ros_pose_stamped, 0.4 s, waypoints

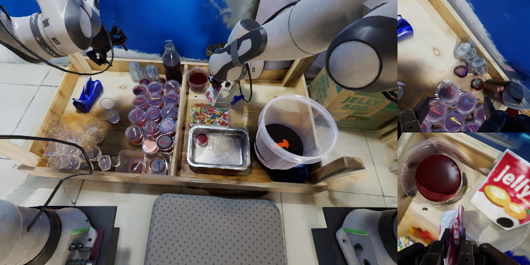R 626 -32 84, 14 21 -97, 42 -90 -14, 18. L 607 359 267, 32 -11 -94, 65 -70 30, 78. Camera 7 51 830, 45 0 -90, 0 -100 0
right_pose: {position: {x: 0.6257, y: -0.0321, z: 0.0837}, orientation: {x: -0.969, y: -0.210, z: -0.091, w: 0.091}}
right_gripper: {position: 0.0181}
left_pose: {position: {x: 0.6075, y: 0.3591, z: 0.2673}, orientation: {x: 0.911, y: 0.374, z: 0.131, w: 0.113}}
left_gripper: {position: 0.0777}

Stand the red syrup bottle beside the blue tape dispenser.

right_pose: {position: {x: 0.6240, y: -0.0317, z: 0.1102}, orientation: {x: -0.970, y: -0.210, z: -0.083, w: 0.092}}
right_gripper: {position: 0.0003}
left_pose: {position: {x: 0.6358, y: 0.3033, z: 0.2787}, orientation: {x: 0.963, y: 0.198, z: 0.162, w: 0.084}}
left_gripper: {position: 0.0733}
